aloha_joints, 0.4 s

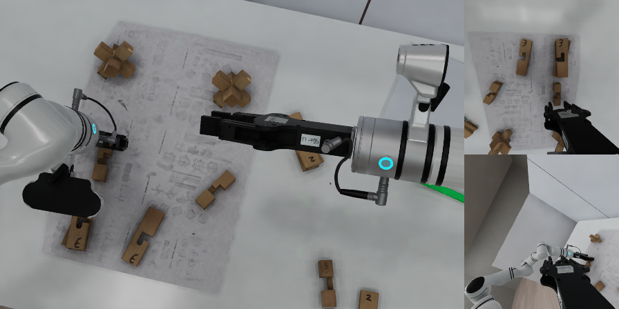R joints 45 103 -85 -62 112 82 -19, 359 51 362, -5 98 -17, 51 -12 -85, 30. L joints -33 -102 -72 -73 -32 75 327, 398 256 35, 26 2 -96, -7 100 0, 39. Camera 157 -17 949, 28 7 -96, 26 -97 0
[-0.575, -1.785, -1.248, -1.281, -0.561, 1.303, 5.708, 0.63, 0.787, 1.803, -1.492, -1.080, 1.949, 1.437, -0.337, 0.48]

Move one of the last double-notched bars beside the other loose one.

[-0.578, -1.804, -1.242, -1.219, -0.553, 1.253, 5.726, 0.65, 0.787, 1.803, -1.492, -1.080, 1.949, 1.437, -0.337, 0.49]
